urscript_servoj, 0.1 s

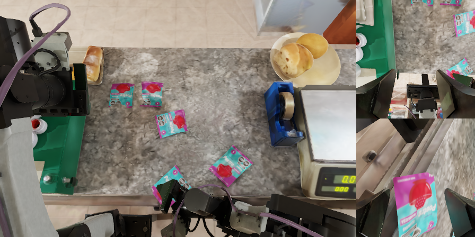R joints 71 94 12 47 -15 -68, 93 83 12, 0 84 -55, 53 46 71, 84. L joints 12 84 111 -86 4 10, 275 282 330, 51 2 -86, 1 -100 -2, 63. Camera 60 40 800, 36 1 -93, 1 -100 -1
servoj([1.2400, 1.6397, 0.2072, 0.8261, -0.2702, -1.1941]) # right
rq_move(8) # right
servoj([0.2101, 1.4710, 1.9356, -1.5050, 0.0779, 0.1805]) # left
rq_move(70) # left

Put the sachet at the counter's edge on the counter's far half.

servoj([1.2498, 1.6649, 0.1867, 0.8905, -0.2555, -1.1833]) # right
rq_move(62) # right
rq_move(67) # left
